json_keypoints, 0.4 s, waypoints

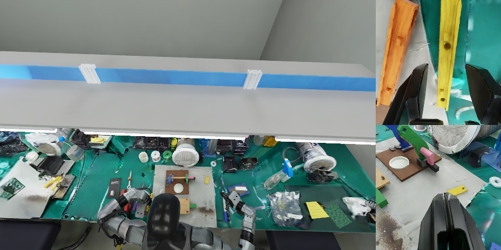R 229 -266 162, 61 71 -36, 77 -63 5, 0. L 170 183 31, -1 -1 -100, 9 100 -1, 38. Camera -48 -66 1090, 64 3 -76, 7 -100 2
{"right": {"points": [156.3, -351.4, 205.2, 221.2, -259.8, 161.5, 236.7, -272.5, 162.4]}, "left": {"points": [170.5, 184.4, 151.1, 172.4, 212.4, 30.9, 166.9, 154.6, 31.3]}}

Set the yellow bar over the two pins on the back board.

{"right": {"points": [149.6, -352.7, 198.9, 212.9, -260.3, 154.6, 228.3, -273.1, 154.4]}, "left": {"points": [171.9, 184.0, 146.6, 175.2, 211.1, 26.1, 168.5, 152.5, 27.2]}}
